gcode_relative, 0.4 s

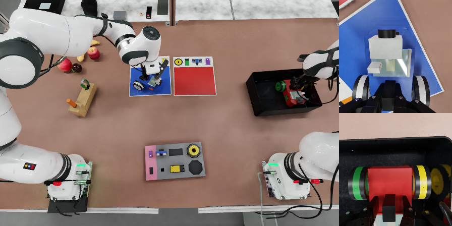R 424 -672 74, 0 -1 -100, 6 -100 1, 42. L 498 163 76, 8 19 -98, -89 46 2, 19. Camera -56 18 936, 36 1 -93, 0 -100 -2

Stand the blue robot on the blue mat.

T1 G91 G1 X0.0 Y0.0 Z0.0 A0.0 B0.0 C0.0 S41.8
T2 G91 G1 X0.6 Y-0.6 Z0.1 A0.0 B0.0 C0.0 S0.7
